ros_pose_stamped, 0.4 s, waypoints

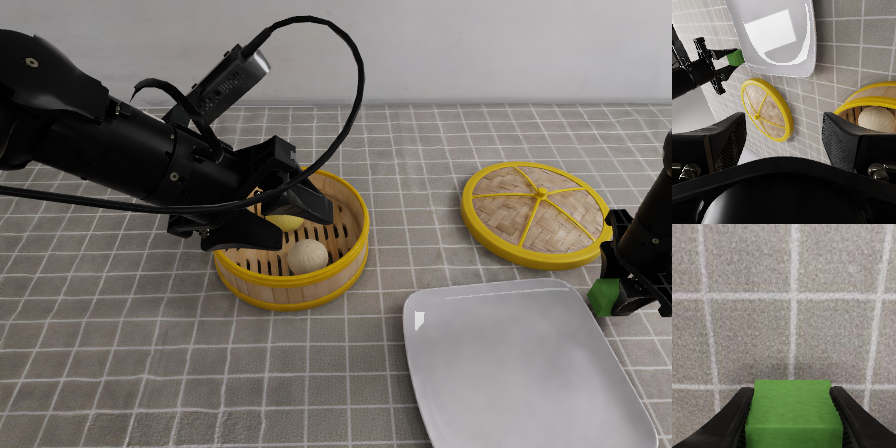R 355 -311 38, -2 0 -100, -100 -2 2, 31. L 301 74 229, 19 -70 -69, 16 71 -68, 59. Camera 6 37 532, 69 0 -72, 0 -100 0
right_pose: {position: {x: 0.3554, y: -0.3113, z: 0.0383}, orientation: {x: 0.715, y: -0.700, z: -0.007, w: 0.005}}
right_gripper: {position: 0.0308}
left_pose: {position: {x: 0.3010, y: 0.0741, z: 0.2294}, orientation: {x: 0.039, y: 0.918, z: -0.376, w: 0.122}}
left_gripper: {position: 0.0591}

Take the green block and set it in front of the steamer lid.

right_pose: {position: {x: 0.3574, y: -0.3113, z: 0.0263}, orientation: {x: 0.714, y: -0.700, z: -0.006, w: 0.006}}
right_gripper: {position: 0.0146}
left_pose: {position: {x: 0.3006, y: 0.0744, z: 0.2293}, orientation: {x: 0.038, y: 0.918, z: -0.376, w: 0.119}}
left_gripper: {position: 0.0604}
